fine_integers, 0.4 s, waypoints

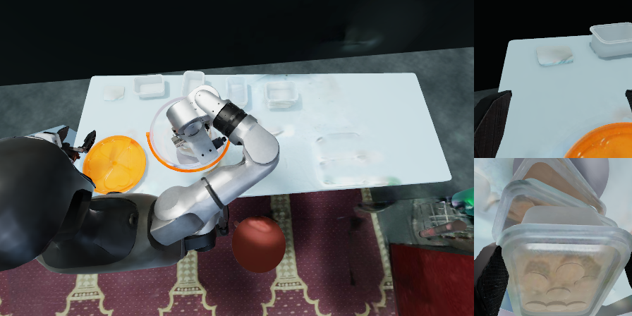R 215 -146 183, 15 8 -99, -47 88 0, 71. L 295 211 111, 93 -25 -29, -25 -97 3, 82. Camera -17 -239 764, 27 -2 -96, -9 -100 0
21539,-14587,18284,-7232,28890,638,7135,29457,21113,11139,23768,-2795,17603,8220

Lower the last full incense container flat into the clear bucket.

21539,-14587,17484,-6972,28927,549,8217,29459,21126,11148,23769,-2797,17606,8220
